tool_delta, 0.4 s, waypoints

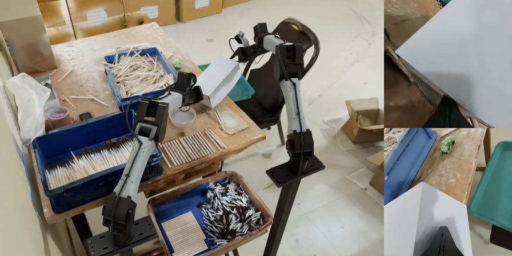R 184 823 1399, -75 57 34, 60 39 70, 0. L 26 899 1217, 40 53 75, 87 -47 -14, 0. Camera 981, 0 67 74, 100 0 0

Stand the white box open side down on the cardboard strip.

R471493520507492507500 L528513495495510503500
